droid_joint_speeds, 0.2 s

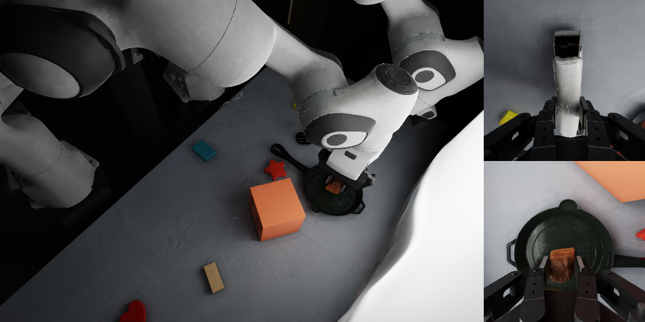R joints 29 44 14 -90 -13 132 88, 527 209 68, 0 0 -100, -100 -9 0, 31. L joints -13 39 36 -110 -26 110 -49, 467 401 49, -43 -23 -88, 64 -76 -12, 25. Camera 585 -200 701, -36 39 -84, 73 68 0

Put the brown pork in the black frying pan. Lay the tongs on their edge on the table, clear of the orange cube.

[0.02, 0.10, -0.01, 0.00, -0.01, 0.11, 0.01, 1.00, -0.01, 0.04, 0.00, 0.03, 0.01, -0.02, -0.03, 0.39]
